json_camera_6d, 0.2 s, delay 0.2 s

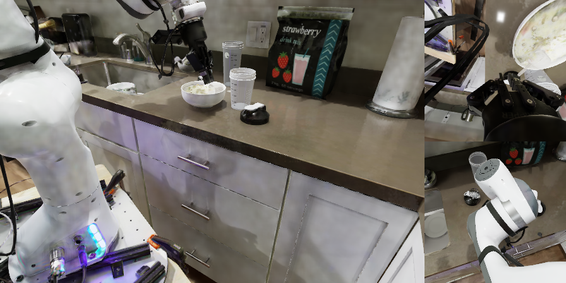R -12 -197 762, 32 92 22, 42 -35 84, 20. Camera 352, 0 -86 -51
{"arm": {"position": [-0.012, -0.197, 0.762], "rotation": [-0.851, 0.173, 0.496, 0.418, -0.348, 0.839], "gripper": 0.020}}

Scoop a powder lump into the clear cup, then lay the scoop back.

{"arm": {"position": [0.000, -0.225, 0.799], "rotation": [-0.615, 0.125, 0.779, 0.728, -0.290, 0.621], "gripper": 0.020}}
